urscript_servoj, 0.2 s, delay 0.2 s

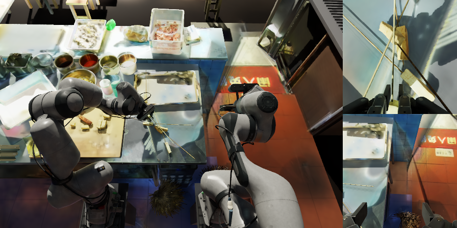R joints -1 -64 -9 -164 -7 128 -7, 350 -356 397, 48 0 -88, 4 -100 3, 89. L joints 30 38 -45 -131 9 160 124, 492 69 37, -6 -39 -92, -63 73 -27, 17. Camera -184 -33 1255, 50 -2 -86, 0 -100 3
servoj([-0.0145, -1.1190, -0.1587, -2.8569, -0.1165, 2.2360, -0.1202]) # right
rq_move(1) # right
servoj([0.5296, 0.6669, -0.7939, -2.2862, 0.1568, 2.7860, 2.1689]) # left
rq_move(206) # left

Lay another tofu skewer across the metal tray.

servoj([0.5295, 0.6871, -0.7911, -2.2889, 0.1632, 2.8313, 2.1828]) # left
rq_move(207) # left
